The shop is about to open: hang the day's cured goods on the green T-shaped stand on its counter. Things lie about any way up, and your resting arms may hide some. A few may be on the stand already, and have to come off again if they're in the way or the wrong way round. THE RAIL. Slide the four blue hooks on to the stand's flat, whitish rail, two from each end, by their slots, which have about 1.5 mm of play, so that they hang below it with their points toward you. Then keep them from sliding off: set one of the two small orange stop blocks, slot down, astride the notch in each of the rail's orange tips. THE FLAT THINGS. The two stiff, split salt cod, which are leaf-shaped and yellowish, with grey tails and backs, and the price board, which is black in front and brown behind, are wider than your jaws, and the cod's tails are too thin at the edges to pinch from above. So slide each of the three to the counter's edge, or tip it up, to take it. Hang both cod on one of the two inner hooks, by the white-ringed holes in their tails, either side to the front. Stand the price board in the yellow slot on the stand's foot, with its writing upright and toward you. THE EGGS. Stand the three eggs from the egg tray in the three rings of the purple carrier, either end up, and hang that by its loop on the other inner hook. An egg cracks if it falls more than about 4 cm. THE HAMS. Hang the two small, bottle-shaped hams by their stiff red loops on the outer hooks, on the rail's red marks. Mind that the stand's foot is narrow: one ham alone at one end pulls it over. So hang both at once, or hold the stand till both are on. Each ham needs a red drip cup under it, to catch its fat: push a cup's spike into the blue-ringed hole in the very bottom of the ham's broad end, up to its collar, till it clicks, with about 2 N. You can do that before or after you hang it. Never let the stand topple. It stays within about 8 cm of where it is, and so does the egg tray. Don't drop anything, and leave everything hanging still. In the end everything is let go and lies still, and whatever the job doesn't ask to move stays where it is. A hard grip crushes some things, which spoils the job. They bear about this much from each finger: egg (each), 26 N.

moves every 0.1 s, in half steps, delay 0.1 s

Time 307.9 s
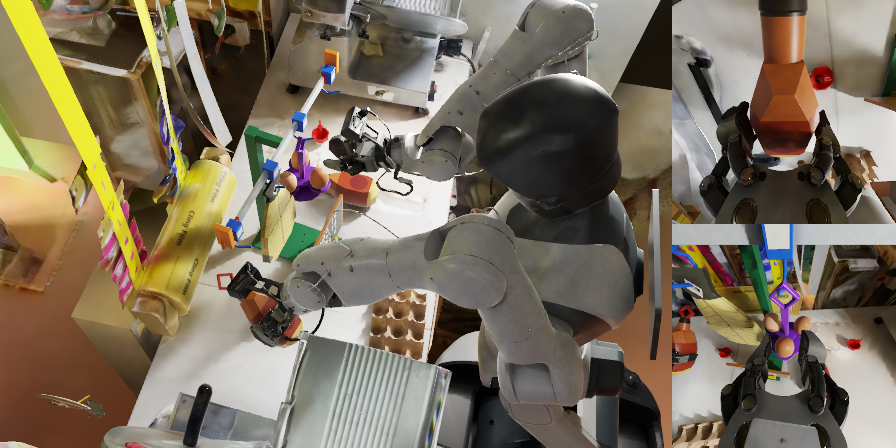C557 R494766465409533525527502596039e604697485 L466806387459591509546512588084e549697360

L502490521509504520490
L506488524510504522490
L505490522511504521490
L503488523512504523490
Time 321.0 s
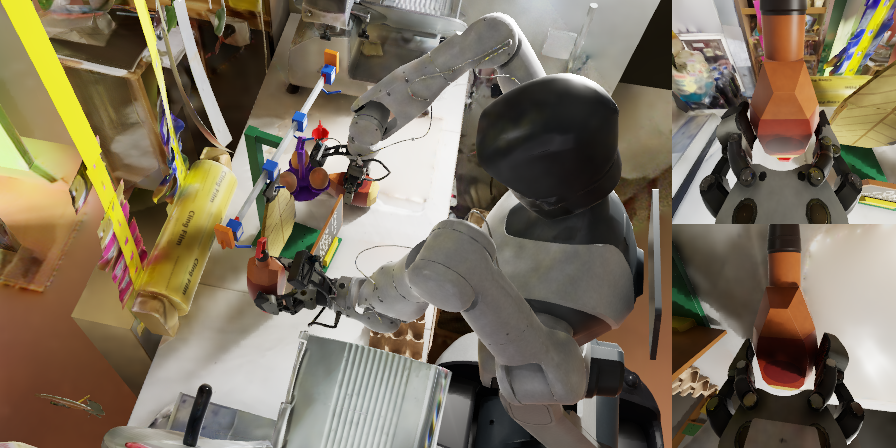C557 R510831487484598493529511595088e581719503 L461781399403506524524500597084e542703361

R501500502500500500471
R501500502500502500471
R501500502500502500471
hold
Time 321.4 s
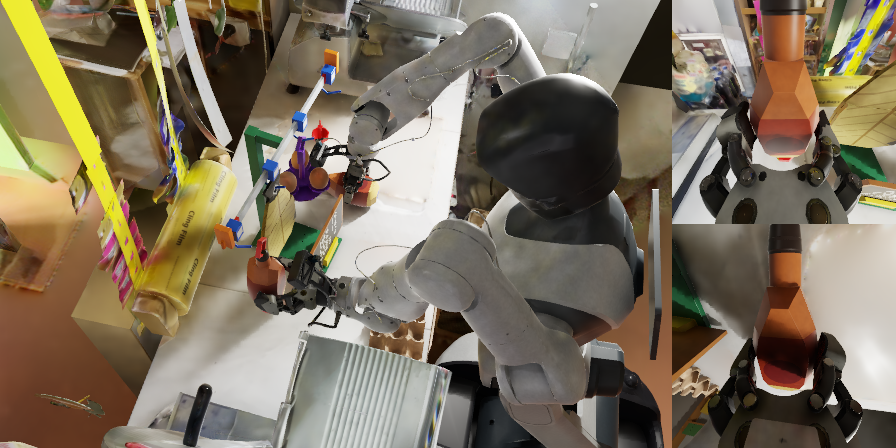C557 R510831487484598493530511595085e581719503 L461781399403506524524500597084e542703361

hold
R512484503
R522468506
R522454506
R519450505
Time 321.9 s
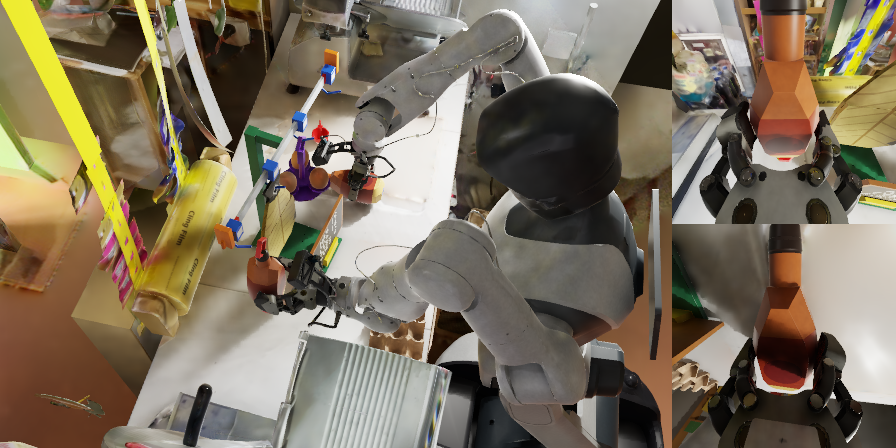C557 R514827488485599493530511595085e585717503 L461781399403506524524500597084e542703361

R519452505
R520452506
R511468504e531494511
R498486501e513502510
